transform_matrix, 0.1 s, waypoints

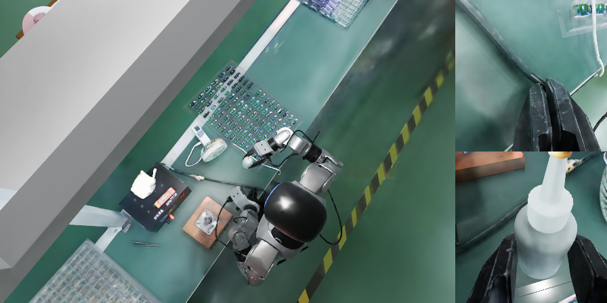R 207 -112 73, 35 83 -44, 92 -39 0, 32. L 132 -48 26, 28 -70 -65, -29 -71 64, 0. Camera 115 142 1213, 15 -21 -97, -81 -59 0
right matrix: 0.172 0.921 0.349 0.207 0.408 -0.389 0.826 -0.112 0.897 0.000 -0.443 0.073; gripper: 0.032
left matrix: 0.914 -0.294 0.280 0.132 -0.014 -0.712 -0.702 -0.048 0.406 0.638 -0.655 0.026; gripper: 0.000

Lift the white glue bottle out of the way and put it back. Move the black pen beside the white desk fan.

right matrix: 0.171 0.925 0.340 0.207 0.409 -0.381 0.829 -0.112 0.896 -0.002 -0.444 0.074; gripper: 0.022
left matrix: 0.911 -0.282 0.302 0.136 0.001 -0.729 -0.684 -0.045 0.413 0.624 -0.664 0.024
